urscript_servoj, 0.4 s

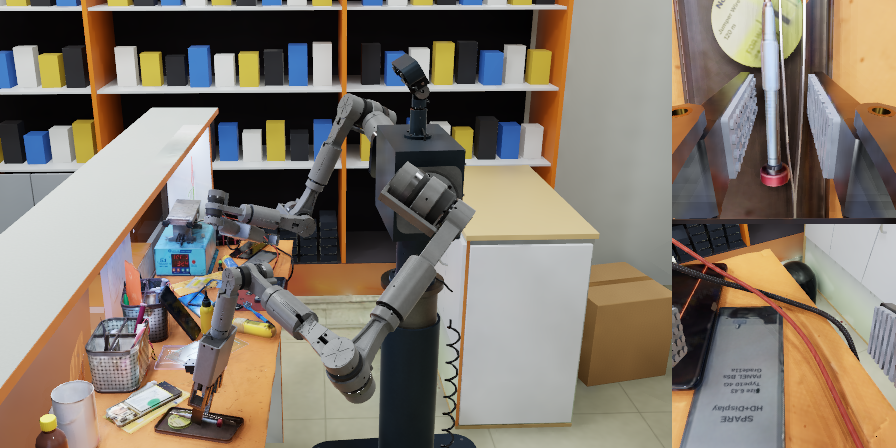R joints -60 103 91 -86 -61 144 95, 372 -444 85, -43 -76 -48, -87 50 -1, 81. L joints 52 61 -55 -102 -50 87 -36, 518 383 28, 24 -10 -96, -36 -93 0, 27. Torso joints 77. Base. Camera 374 1737 929, -10 -93 -34, -99 10 0
servoj([-1.0520, 1.7899, 1.5843, -1.5089, -1.0727, 2.5072, 1.6589]) # right
rq_move(0) # right
servoj([0.9049, 1.0630, -0.9620, -1.7773, -0.8674, 1.5162, -0.6239]) # left
rq_move(169) # left
set_torso([0.077])
set_base([0.000, 0.000, 0.0000])

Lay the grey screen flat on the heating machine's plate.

servoj([0.8959, 1.0629, -0.9683, -1.7810, -0.8863, 1.5384, -0.6253]) # left
rq_move(172) # left
set_base([0.000, 0.000, -0.0001])
